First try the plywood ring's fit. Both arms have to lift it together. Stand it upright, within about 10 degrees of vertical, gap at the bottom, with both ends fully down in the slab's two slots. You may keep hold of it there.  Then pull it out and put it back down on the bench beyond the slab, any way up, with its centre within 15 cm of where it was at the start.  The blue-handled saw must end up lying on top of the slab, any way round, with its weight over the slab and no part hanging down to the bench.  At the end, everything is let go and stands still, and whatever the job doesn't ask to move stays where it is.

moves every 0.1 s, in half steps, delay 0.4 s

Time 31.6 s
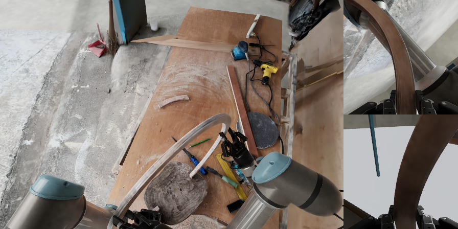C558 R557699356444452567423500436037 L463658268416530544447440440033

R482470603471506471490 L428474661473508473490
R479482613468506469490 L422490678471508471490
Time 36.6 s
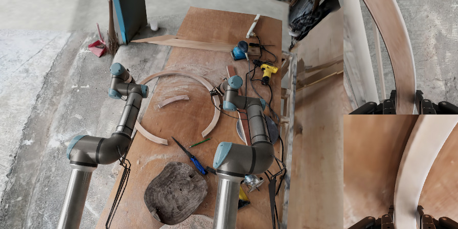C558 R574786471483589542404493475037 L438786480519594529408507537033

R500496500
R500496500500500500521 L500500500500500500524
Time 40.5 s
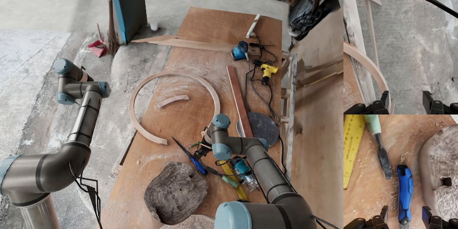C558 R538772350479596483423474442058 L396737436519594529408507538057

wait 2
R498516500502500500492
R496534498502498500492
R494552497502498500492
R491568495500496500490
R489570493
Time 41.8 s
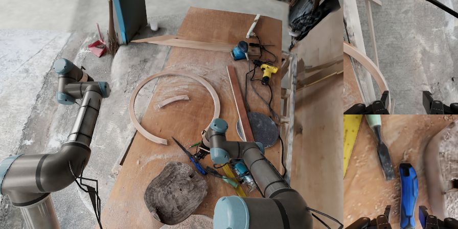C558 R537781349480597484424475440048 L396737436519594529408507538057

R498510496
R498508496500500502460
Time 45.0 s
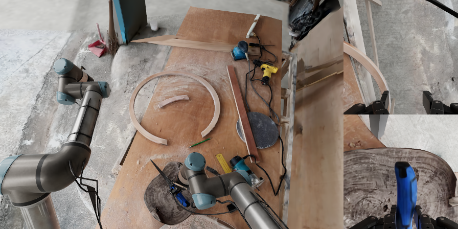C558 R506769303479597484424474440032 L396737436519594529408507538057

hold
hold
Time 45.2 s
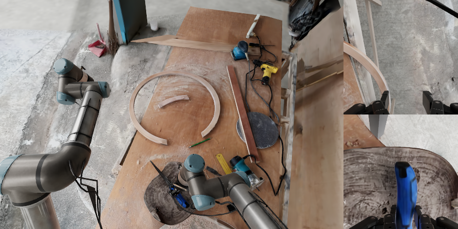C558 R505771303479597484424474440032 L396737436519594529408507538057

hold
hold
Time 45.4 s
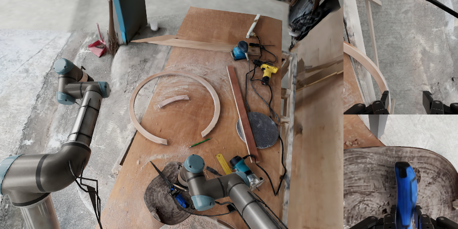C558 R505771303479597484424474440032 L396737436519594529408507538057

R500498502500500498525
R500496502500500498525
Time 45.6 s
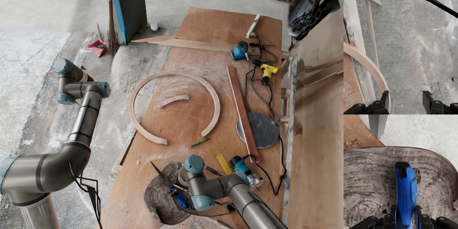C558 R505771303479597484424474440032 L396737436519594529408507538057

R500496502500500498525
R500496502500500500525
R505472506500500500520
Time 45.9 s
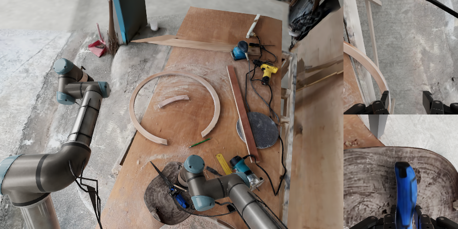C558 R505771303479597484424474440032 L396737436519594529408507538057

R511448509
R522408518
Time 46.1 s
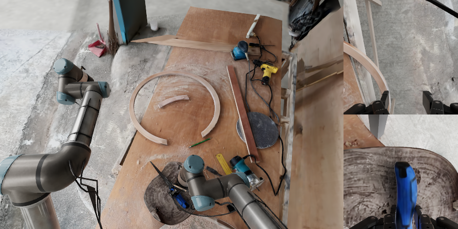C558 R505771303479597484424474440034 L396737436519594529408507538057

R531378525
R543360537
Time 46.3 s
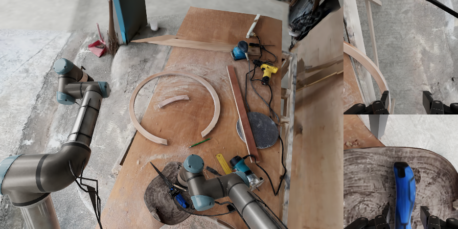C558 R505771303480597484424474440057 L396737436519594529408507538057

R552350548
R557358556
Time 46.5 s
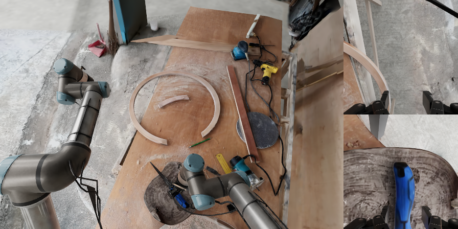C558 R506768303480597484424474440057 L396737436519594529408507538057

R561368561
R557388558
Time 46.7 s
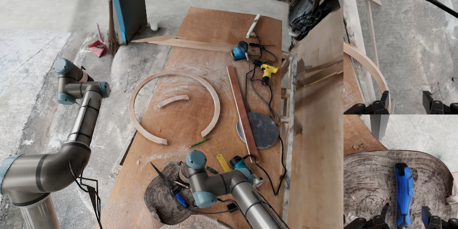C558 R508759305480597484424474440057 L396737436519594529408507538057

R553402554
R539432540
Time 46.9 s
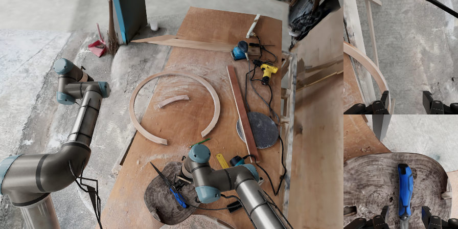C558 R511750308480597484424474440057 L396737436519594529408507538057

R525456525
R516476514
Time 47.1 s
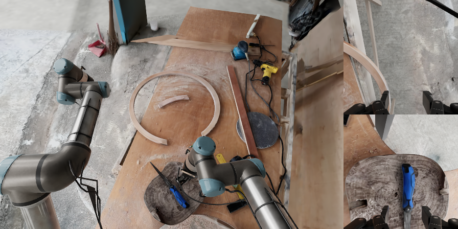C558 R514744311480597484424474440057 L396737436519594529408507538057

R509488507
R504496504
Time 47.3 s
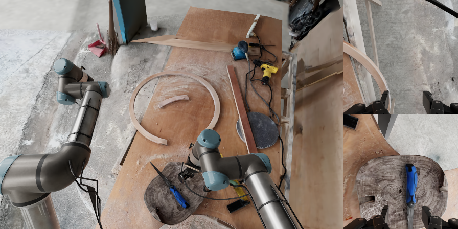C558 R518737315480597484424474440057 L396737436519594529408507538057

hold
hold
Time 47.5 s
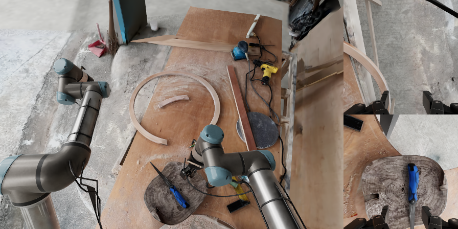C558 R519735316480597484424474440057 L396737436519594529408507538057

R498504498
R496504498
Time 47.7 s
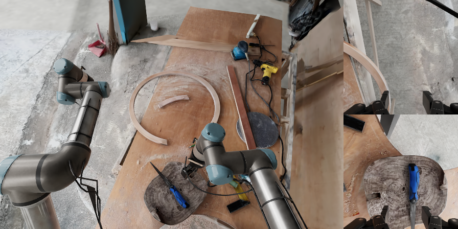C558 R520734317480597484424474440057 L396737436519594529408507538057

R498504498
R498504498
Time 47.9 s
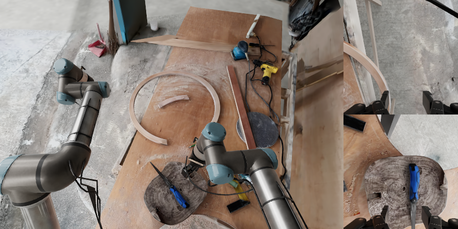C558 R520734317480597484424474440057 L396737436519594529408507538057

hold
hold
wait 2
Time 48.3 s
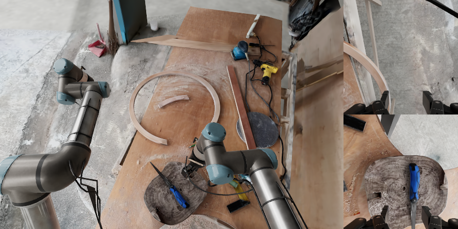C558 R520734317480597484424474440057 L396737436519594529408507538057

hold
hold
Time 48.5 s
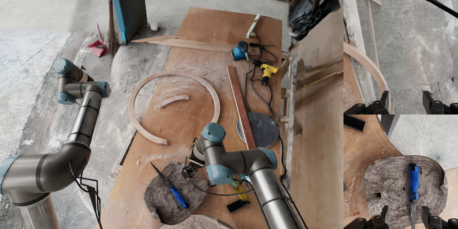C558 R520734317480597484424474440057 L396737436519594529408507538057

hold
hold
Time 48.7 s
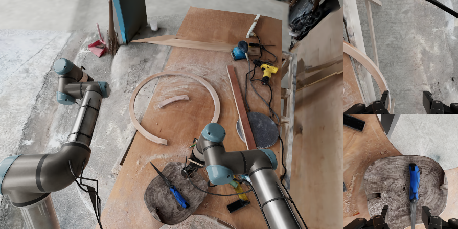C558 R520734317480597484424474440057 L396737436519594529408507538057

hold
hold
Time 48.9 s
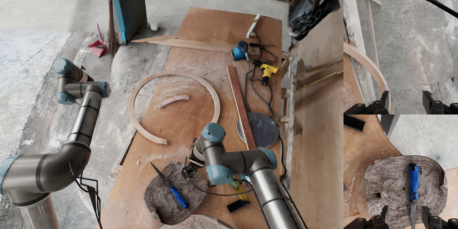C558 R520734317480597484424474440057 L396737436519594529408507538057

hold
hold
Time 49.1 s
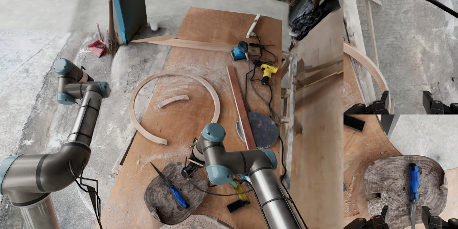C558 R520734317480597484424474440057 L396737436519594529408507538057

hold
hold
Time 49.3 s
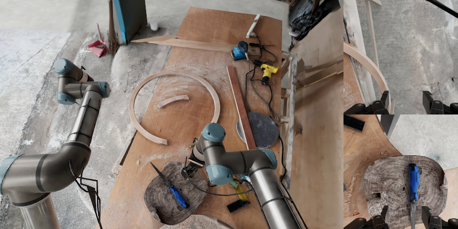C558 R520734317480597484424474440057 L396737436519594529408507538057

hold
hold
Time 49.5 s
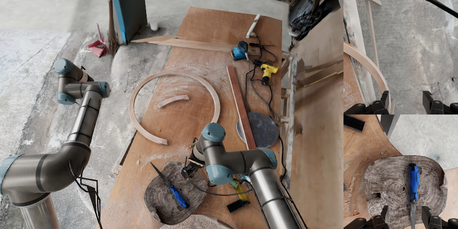C558 R520734317480597484424474440057 L396737436519594529408507538057

done
